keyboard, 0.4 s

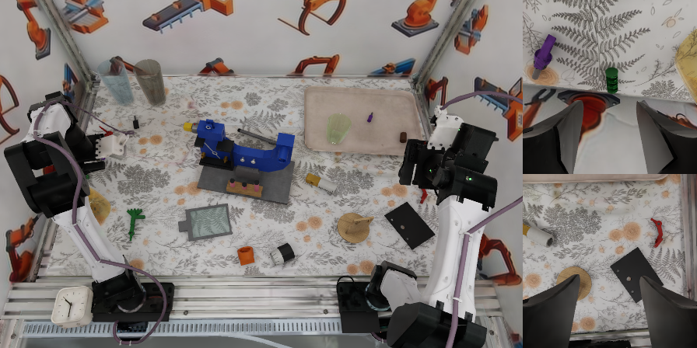R 377 722 415, 5 71 70, 100 0 -8, 63. L -495 894 520, 0 100 2, 19 2 -98, 55. Camera 954, 2 87 49, 100 -2 0

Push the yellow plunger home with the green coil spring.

R> x1 L> f22 s2 i2 j1 x24
